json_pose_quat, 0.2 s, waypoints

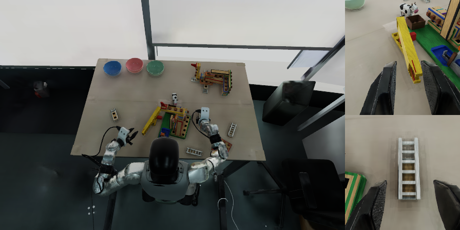R 399 -205 58, 70 -2 -72, -4 -100 -1, 52. L 256 198 132, 79 -54 -30, -57 -82 1, 27. Camera -180 -18 1139, 48 0 -88, 4 -100 2
{"right": {"position": [0.399, -0.205, 0.058], "rotation": [0.004, 0.926, -0.020, 0.377], "gripper": 0.052}, "left": {"position": [0.256, 0.198, 0.132], "rotation": [0.178, 0.770, -0.237, 0.565], "gripper": 0.027}}

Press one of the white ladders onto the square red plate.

{"right": {"position": [0.400, -0.205, 0.056], "rotation": [0.007, 0.926, -0.018, 0.378], "gripper": 0.054}, "left": {"position": [0.256, 0.198, 0.133], "rotation": [0.178, 0.770, -0.238, 0.565], "gripper": 0.028}}
